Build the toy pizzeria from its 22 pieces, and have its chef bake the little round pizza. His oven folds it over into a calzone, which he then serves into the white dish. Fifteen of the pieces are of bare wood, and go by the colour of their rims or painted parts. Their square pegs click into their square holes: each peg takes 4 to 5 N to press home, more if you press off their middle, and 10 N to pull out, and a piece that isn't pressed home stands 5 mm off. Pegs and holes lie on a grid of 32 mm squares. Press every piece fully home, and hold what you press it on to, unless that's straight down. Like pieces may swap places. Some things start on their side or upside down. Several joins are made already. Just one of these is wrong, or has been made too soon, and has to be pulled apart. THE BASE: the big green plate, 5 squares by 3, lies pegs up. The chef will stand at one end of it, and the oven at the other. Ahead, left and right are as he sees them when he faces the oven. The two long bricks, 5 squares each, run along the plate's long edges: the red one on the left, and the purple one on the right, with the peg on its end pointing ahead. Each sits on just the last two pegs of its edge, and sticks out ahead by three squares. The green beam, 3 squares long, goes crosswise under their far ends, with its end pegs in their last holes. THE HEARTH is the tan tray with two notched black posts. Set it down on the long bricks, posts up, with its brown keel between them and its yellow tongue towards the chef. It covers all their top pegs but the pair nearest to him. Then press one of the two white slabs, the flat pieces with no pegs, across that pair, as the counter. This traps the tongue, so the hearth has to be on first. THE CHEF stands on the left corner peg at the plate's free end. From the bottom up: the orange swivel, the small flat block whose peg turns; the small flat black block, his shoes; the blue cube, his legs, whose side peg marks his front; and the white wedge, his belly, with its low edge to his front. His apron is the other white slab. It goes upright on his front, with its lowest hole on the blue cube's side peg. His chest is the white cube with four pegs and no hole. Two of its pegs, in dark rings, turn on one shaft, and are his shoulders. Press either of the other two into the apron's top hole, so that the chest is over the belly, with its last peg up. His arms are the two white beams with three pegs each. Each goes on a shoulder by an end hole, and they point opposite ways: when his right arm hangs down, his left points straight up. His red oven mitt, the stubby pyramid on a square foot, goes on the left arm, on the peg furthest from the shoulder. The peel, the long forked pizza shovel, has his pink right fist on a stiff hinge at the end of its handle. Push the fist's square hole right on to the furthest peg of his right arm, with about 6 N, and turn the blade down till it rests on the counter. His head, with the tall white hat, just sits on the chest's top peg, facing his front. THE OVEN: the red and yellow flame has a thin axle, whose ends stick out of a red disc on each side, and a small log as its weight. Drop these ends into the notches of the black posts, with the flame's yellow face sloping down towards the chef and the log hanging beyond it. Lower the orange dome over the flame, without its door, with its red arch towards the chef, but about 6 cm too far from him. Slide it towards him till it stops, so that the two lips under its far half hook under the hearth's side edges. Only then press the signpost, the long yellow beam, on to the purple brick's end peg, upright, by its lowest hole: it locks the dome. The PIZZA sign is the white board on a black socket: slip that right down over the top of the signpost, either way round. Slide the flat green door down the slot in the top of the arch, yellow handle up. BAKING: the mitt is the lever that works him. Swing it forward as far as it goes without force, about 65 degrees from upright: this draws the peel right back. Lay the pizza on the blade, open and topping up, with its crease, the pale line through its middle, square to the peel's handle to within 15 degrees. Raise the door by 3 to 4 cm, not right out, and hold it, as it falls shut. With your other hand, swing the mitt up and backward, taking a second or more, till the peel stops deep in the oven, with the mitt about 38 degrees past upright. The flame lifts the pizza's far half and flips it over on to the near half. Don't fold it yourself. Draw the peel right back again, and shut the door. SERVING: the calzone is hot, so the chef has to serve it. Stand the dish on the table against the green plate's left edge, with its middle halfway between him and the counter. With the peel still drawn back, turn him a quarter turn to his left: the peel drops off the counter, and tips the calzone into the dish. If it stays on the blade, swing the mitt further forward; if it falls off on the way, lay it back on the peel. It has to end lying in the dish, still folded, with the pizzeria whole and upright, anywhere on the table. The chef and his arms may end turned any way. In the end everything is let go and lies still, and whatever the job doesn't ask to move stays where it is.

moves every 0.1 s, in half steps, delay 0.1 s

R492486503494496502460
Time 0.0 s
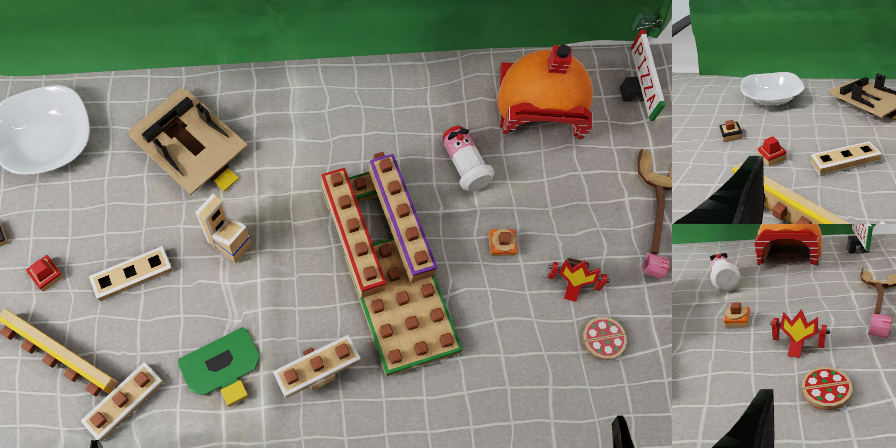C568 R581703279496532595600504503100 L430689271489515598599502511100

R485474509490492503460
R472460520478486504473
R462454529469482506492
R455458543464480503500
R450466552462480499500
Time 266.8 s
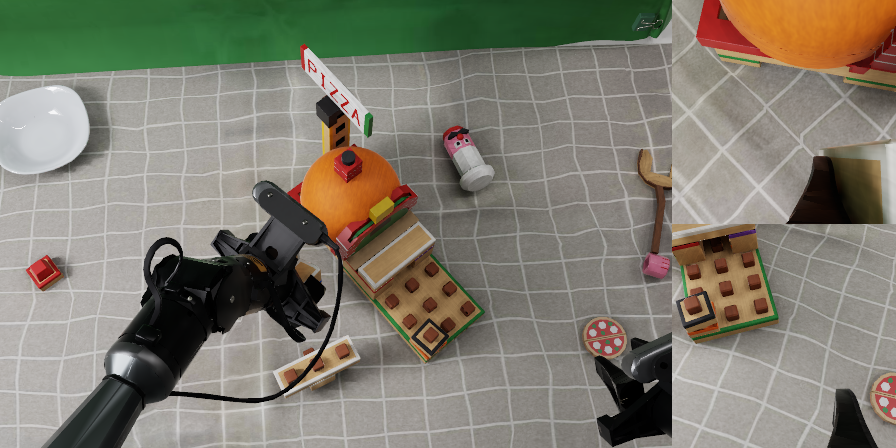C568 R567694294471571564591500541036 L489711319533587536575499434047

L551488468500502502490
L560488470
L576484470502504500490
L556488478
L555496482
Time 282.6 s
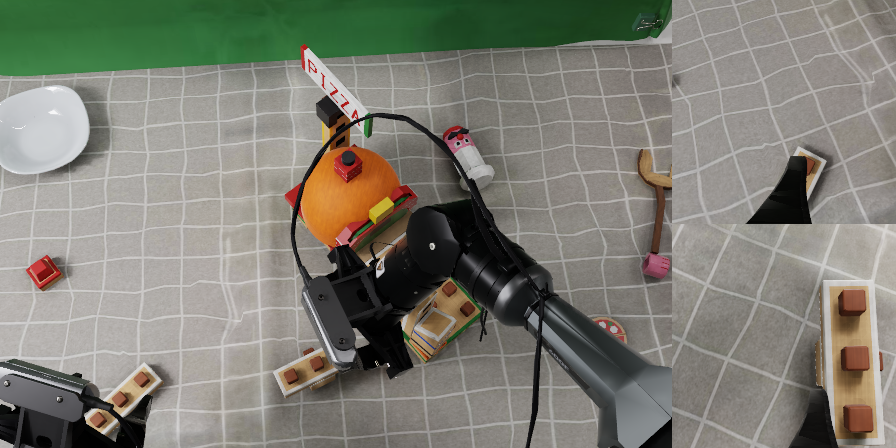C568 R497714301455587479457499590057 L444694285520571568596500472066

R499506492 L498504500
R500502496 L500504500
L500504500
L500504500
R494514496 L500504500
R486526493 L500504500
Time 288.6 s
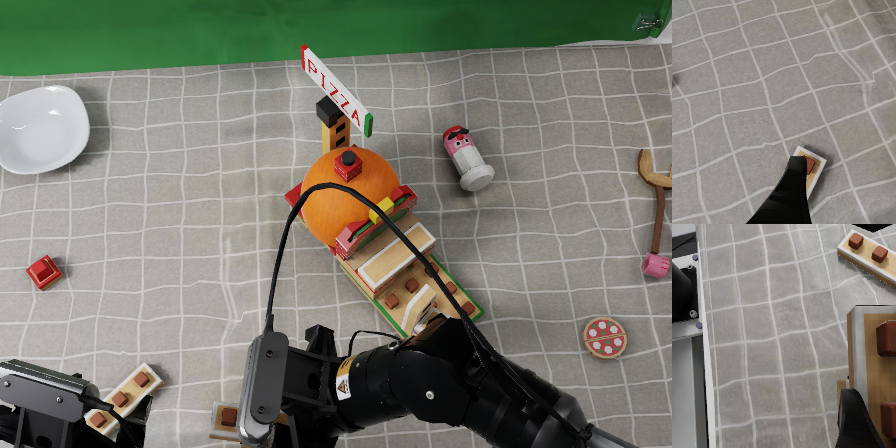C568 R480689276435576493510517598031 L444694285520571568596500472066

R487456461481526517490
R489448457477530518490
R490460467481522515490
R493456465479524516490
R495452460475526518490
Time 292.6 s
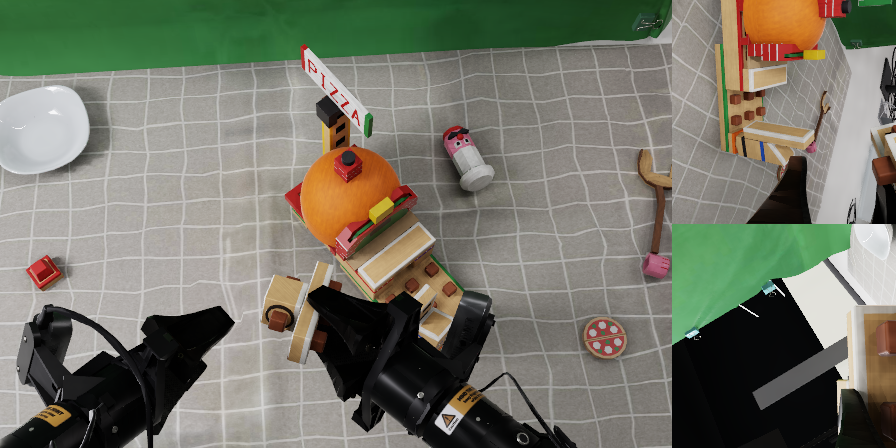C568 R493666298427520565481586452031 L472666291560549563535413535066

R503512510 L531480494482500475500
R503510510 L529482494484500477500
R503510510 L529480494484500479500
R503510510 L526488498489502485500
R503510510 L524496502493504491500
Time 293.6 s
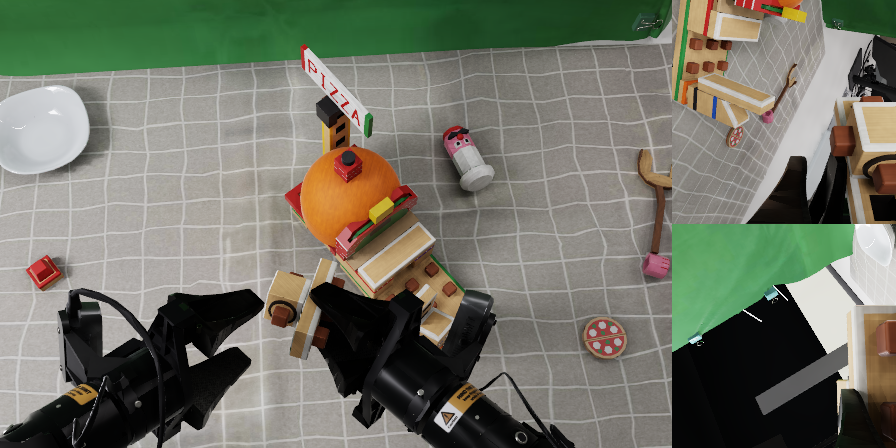C568 R494667299428520567481586453031 L480664293567546559519413546066

L506496500
L506496500
L506496500
L506496500
L506496500
L506496500
L506498500
L504496500
hold
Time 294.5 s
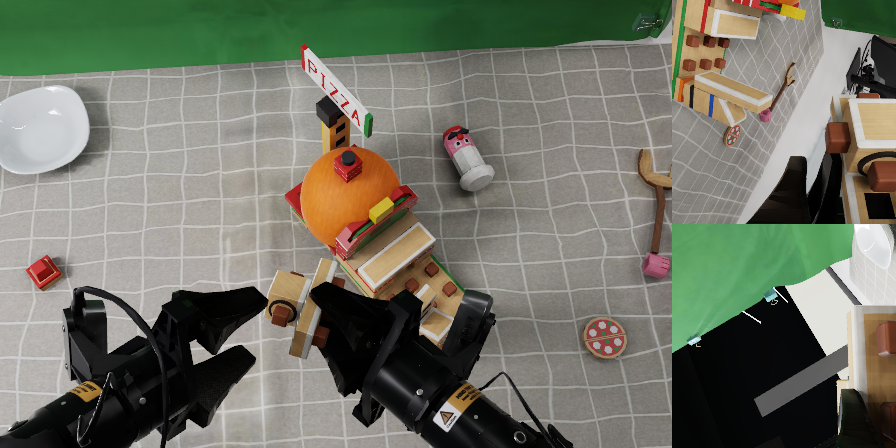C568 R494668299429520567481586454031 L480664293567546558519413546066

hold
hold
hold
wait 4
L511508511
L521514518
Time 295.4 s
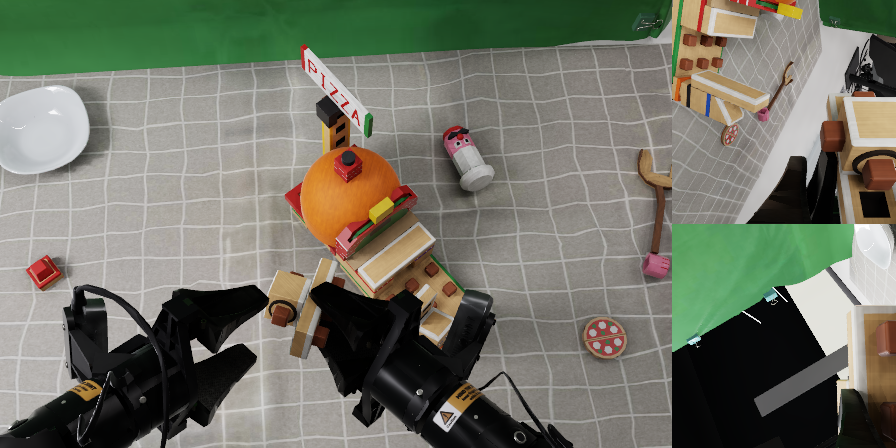C568 R494668299429520567481587454031 L481664293568546558519413546066

L522514522
L518512521
L517508519
L513506517
L513504515
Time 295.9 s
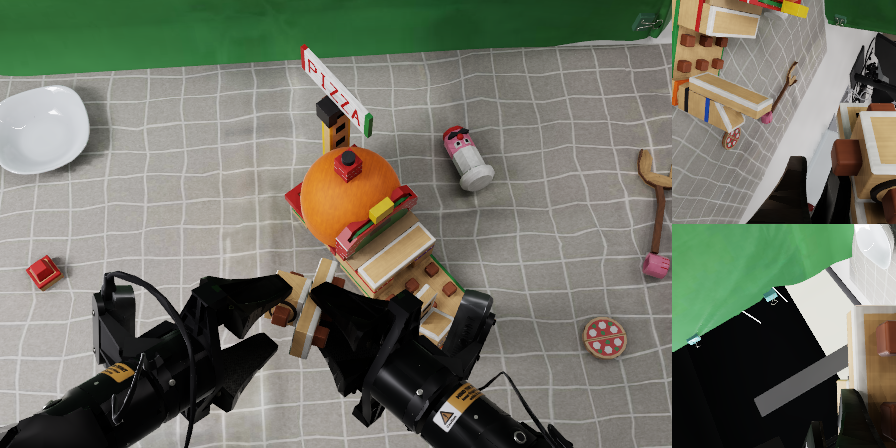C568 R494668299429520567481587454031 L486667297567546557519414547066

L511504513
L509504511
L507502511
L507502511
L506500506
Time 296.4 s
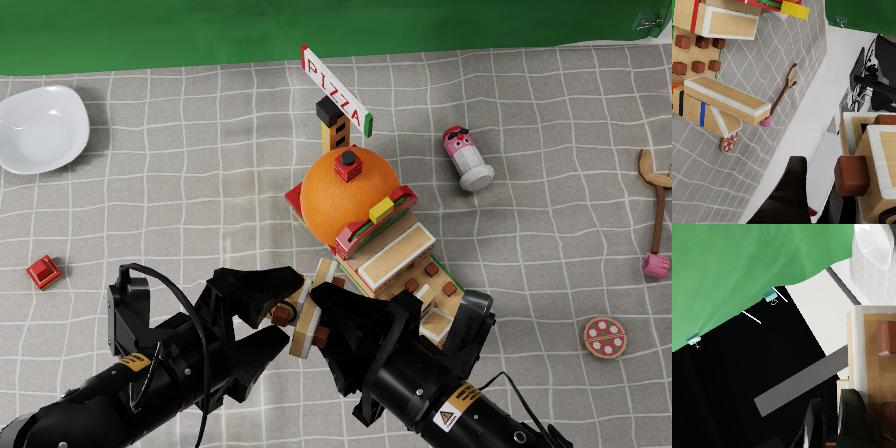C568 R494668299429520567481587454031 L488668299567546557519414547066

L502498504
L500498502502500500463
L500498502502500500463
L500498502502500500478
L500498502502500500488
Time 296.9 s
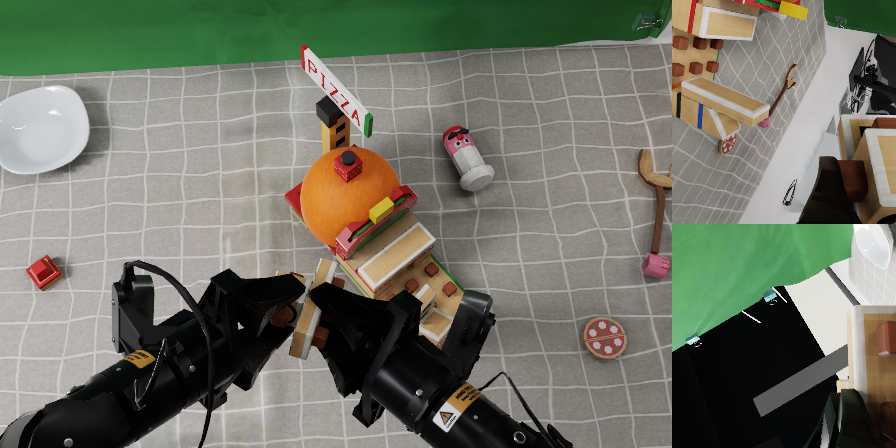C568 R494668299429520567481587454031 L488668299567546558519414547042

L500498502502500500488
L500498502502500500488
hold
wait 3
R502500500 L494498506502498500490
R504500502 L489496509502496500490
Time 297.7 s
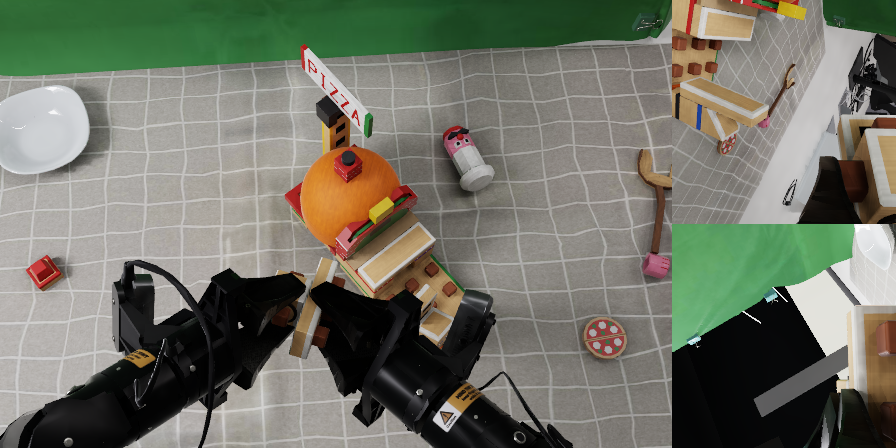C568 R494668299429520567481587454031 L488668299568546558519413546042

R506500502 L485496513504492500490
R508500503500502500490 L481494517504492500490
R510500505 L476494520504490500490
R512502505498504500490 L474492522506488500490
R514502505 L470492526506486502490
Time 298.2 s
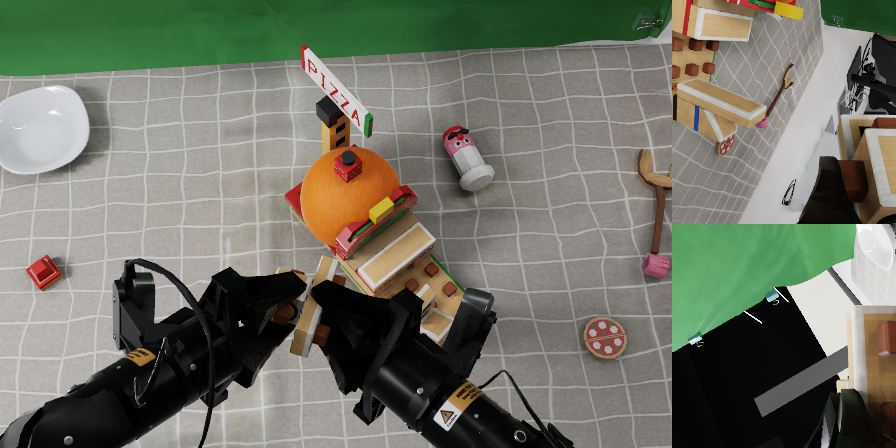C568 R494667299429520567481587454031 L488668300568545558519413546042

R514502505 L466490528506484502490
R516500505 L464490529508482503490
R516500507 L462488531508482501490
R516502507498504502490 L461488533508482503490
R518502507 L461488533508480503490
R516502507 L461488533508480503490
R516502507 L461488533508482503490
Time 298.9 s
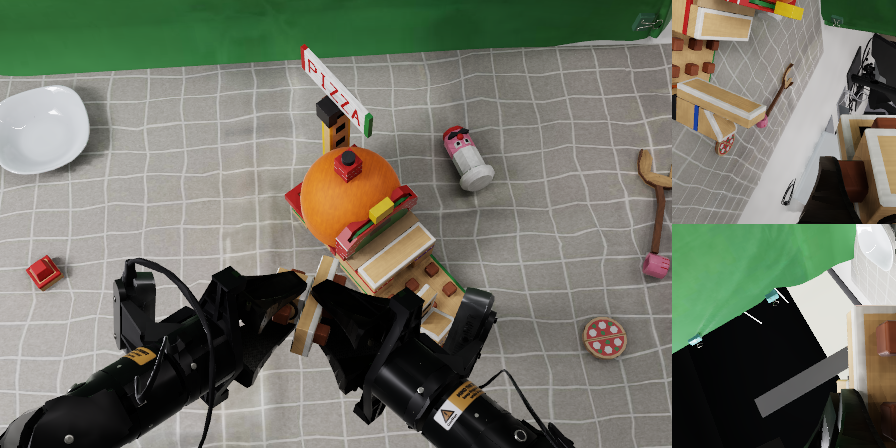C568 R494667300429520567481587454031 L488668300568545558518413546042

R524502498 L458492525506488502490
R531504492500502500490 L457494519504492502490
R535506491500500500490 L457496515502494502490
R539504493 L455496519504494502490
R540504495500502498490 L452496521504492502490
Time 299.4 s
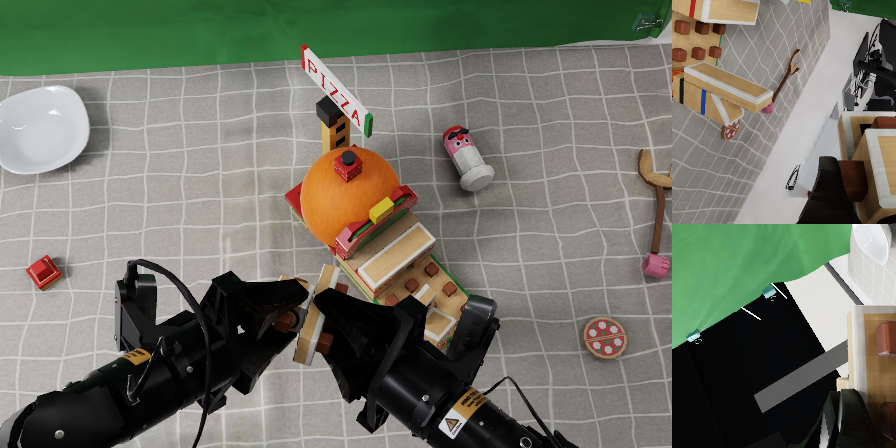C568 R495668297427520566481586453031 L489668298571546553520414548042

R538504503 L450496526506488504490
R529506510502506496490 L454496531508482507490
R523506518504508496490 L457496535508480507490
R521504520504508496490 L461496533508478507490
R521504520504508496490 L461496533508478507490
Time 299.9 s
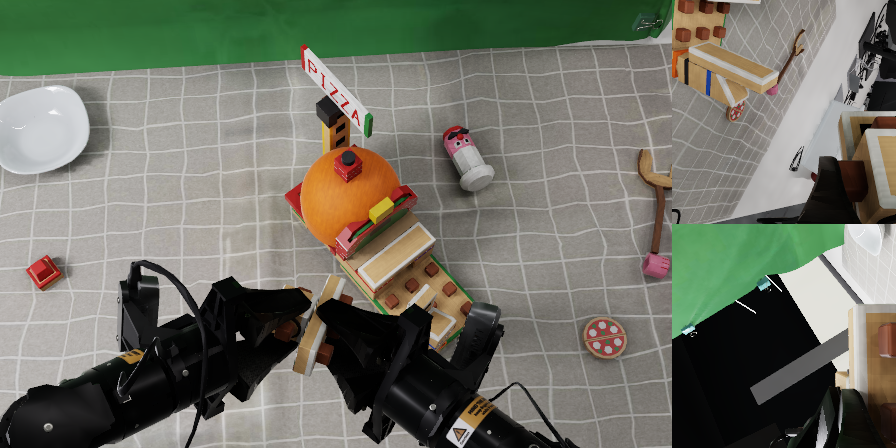C568 R495667295426520564482586452031 L489668296574546549521415548042

R521504518504508496490 L459496533508480507490
R519504515504506496490 L459496533508482507490
R519504515504506496490 L460496531510482505490
R519504515502506498490 L460496531508482505490
R519504515502506498490 L460496531508482507490
R519504515502506498490 L460496531508482507490
R519504515502506498490 L460496531508482505490
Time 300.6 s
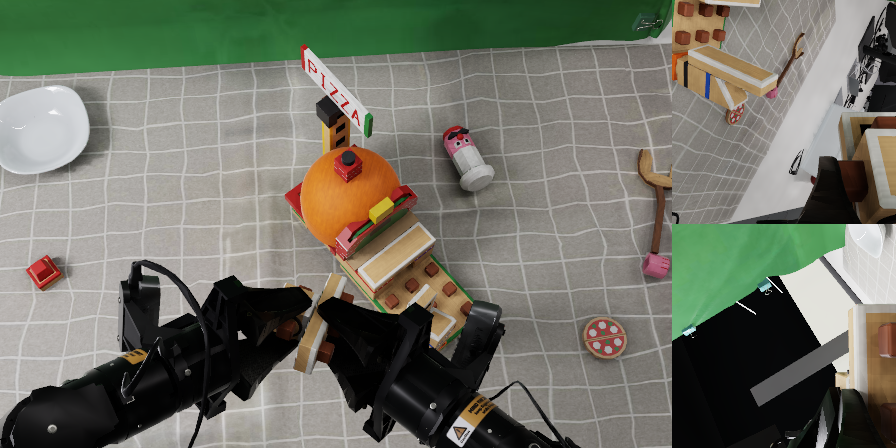C568 R495667296426520564482586452031 L490668296574546550521415548042

R519504515502506498490 L460496531508482505490
R519504515502506498490 L460496531508482505490
R521504516502506498490 L460498531508482507490
R521504516502508498490 L460498531508482507490
R519504515502508498490 L460496531508482507490
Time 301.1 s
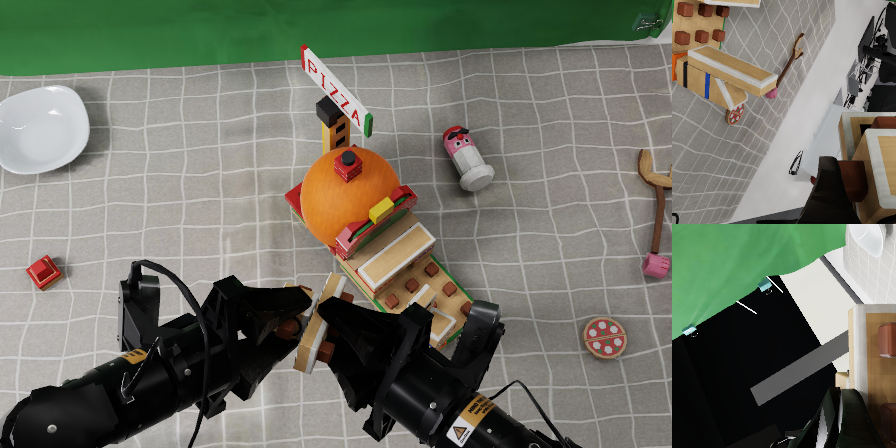C568 R495667296426520564482586452031 L490668296574546550521415548042

R500500500500500500490 L500500500500500500490
hold
L496500504
L494500504
L494502504
R500500500 L494500504
L496500504
L496502502
L494502504
L494502504
L494502504
L494502502
L494502502
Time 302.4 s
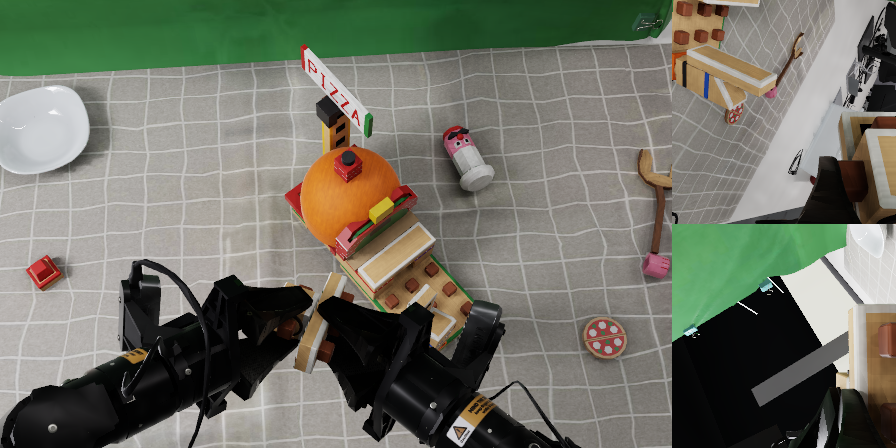C568 R495667296426520564482586452031 L490668296574546550521415548042

L494502502
L494502504
L494502504
L496502502
L496500502
L494502502
L494502504
L496502502
L496500502
L498500500
L500500500500500500490
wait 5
R499502514502504500490 L489500517506486504490
R500502528504506498490 L480500533512474507490
R502502526502506498490 L473498536512474507490
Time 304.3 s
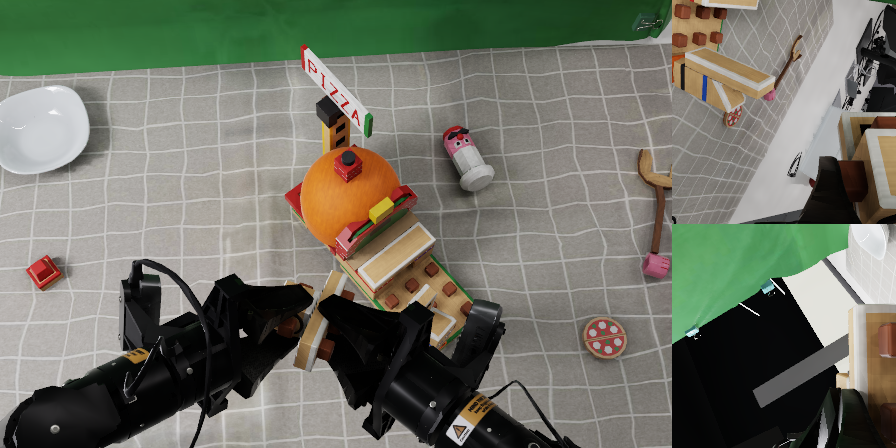C568 R496667297427520566481586453031 L490668298571546553520414547042

R503502518 L472498532510478505490
R507502513500504500490 L470496528508482503490
R509502511 L468496530508480503490
R511502511 L464494531508480503490
R511502511498506502490 L459494535508478503490
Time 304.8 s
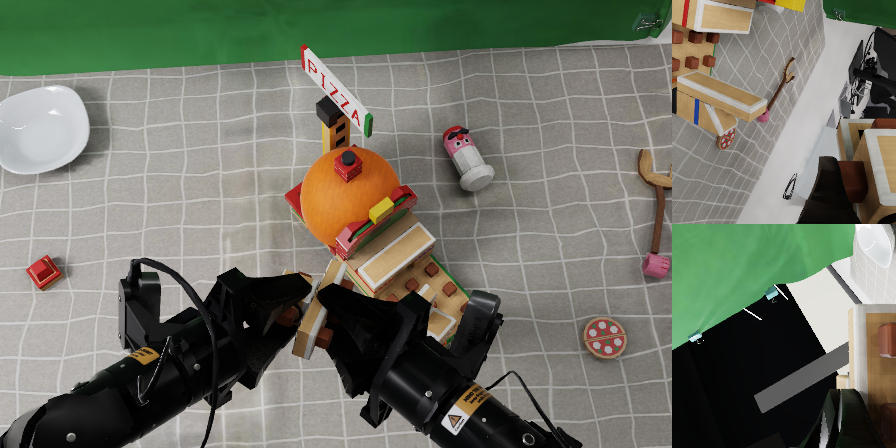C568 R495667299428519567481587454031 L490668299569545557519413546042

R513502511498506502490 L459494535508478503490
R513502511498506502490 L457494537510476503490
R513502511 L455492539510476503490
R513502511 L455492539510476503490
R513502511 L455492539510478503490
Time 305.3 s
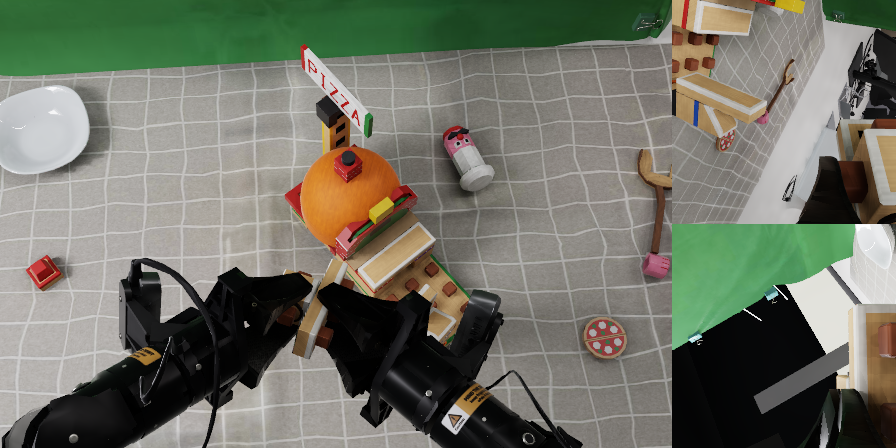C568 R495667299428520567481587454031 L490668300568545557519413546042

R513502511 L455492539510478503490
R515502511500510504490 L451492543510474503490
R517502511498514504490 L446492546510472503490
R517502511498512500490 L448490546510474503490
R517500513496506494490 L449490544510474503490
R517500513498498498490 L449490544510474501490
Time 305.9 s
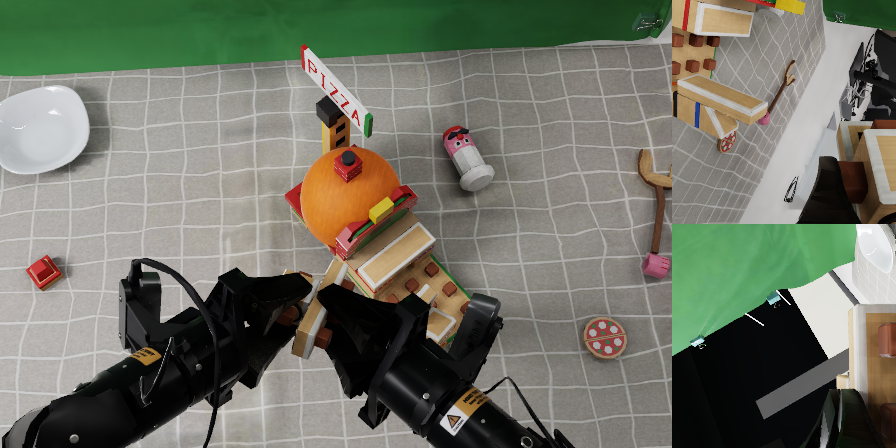C568 R495667299430521568481587454031 L489668300568546557519413546042

R515500513500494502490 L449490544510474503490
R517502511501498510490 L451490543512474503490
R519504509501506514490 L451492541510476503490
R519504509499510508490 L451492541510476503490
R517502509498510500490 L451492541510476503490
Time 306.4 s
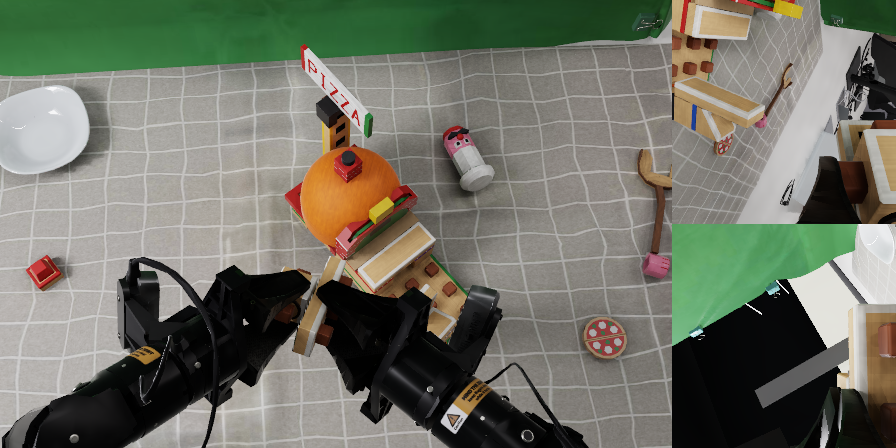C568 R496668300428517567479587455031 L487668302565545561517413545042

R518502495496504496490 L467496516504490500490
R519500485 L491504485496508500490
R518496477500494500490 L500508472492518499490
R514500477500494500490 L504506468492520497490
R512502479498494500490 L506504468492518497490
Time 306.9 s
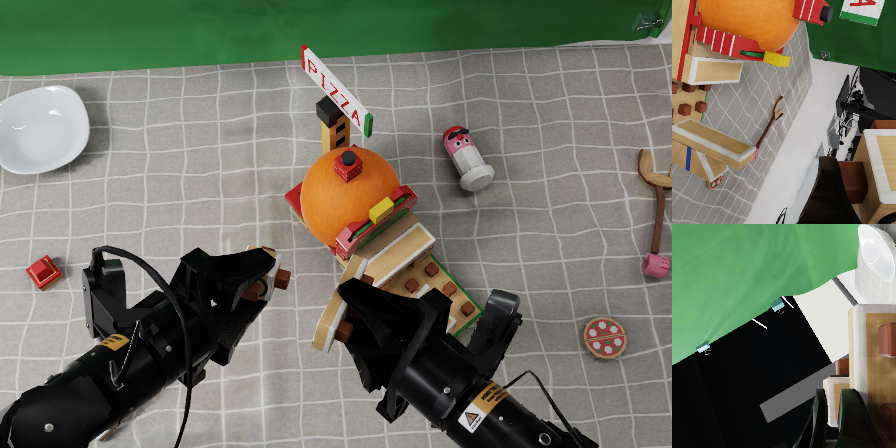C568 R500668299430519568480587455031 L482668304564545563517412545042

R503500486 L512502475494512498490
R494498494 L518500479496508498490
R488496497 L517498483
R490496497 L515498485
R492498497 L509498489
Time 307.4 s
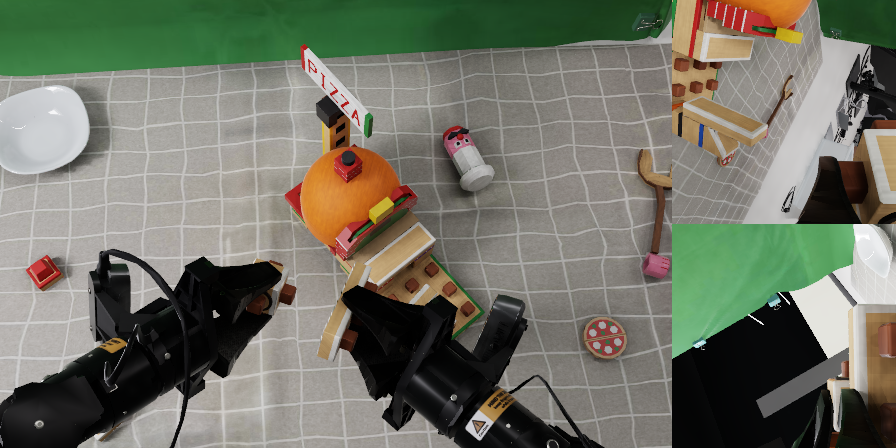C568 R500668298429519568481587455031 L483668302567546559519413546042

R492500497 L503498492
R494500498 L503498492
R494500498 L502500494
R494500496 L500500494
R494500496 L500500494
R494500498 L500500494
R494500498 L500502496
R494500498 L500502496
R494500498 L500502494
R494500498 L500502494
R494500498 L500502496
R494500498 L500502496
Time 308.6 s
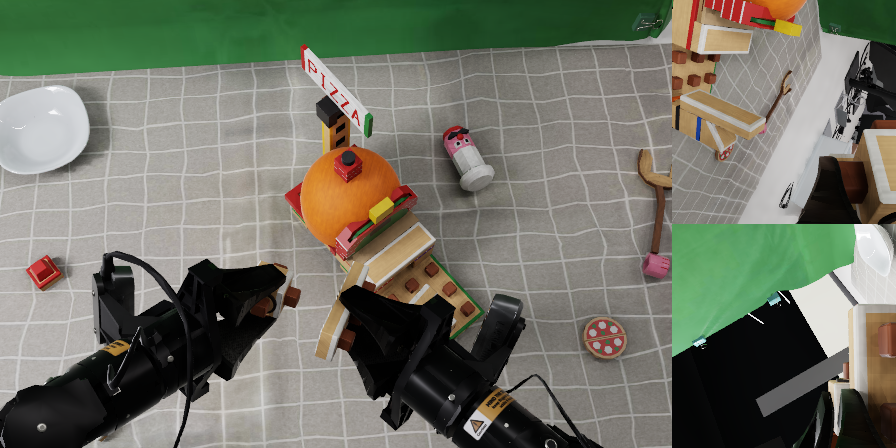C568 R500668298429519567481587455031 L484668301567545558518413546042

R496500498 L500502494
R496500498 L500502494
R498500498 L500502496
L500502496
L500502494
R496498500502496494490 L500502496
R496498502507492488490 L500502496
R498498506514486477490 L500502494
R501498512518484469490 L500502494
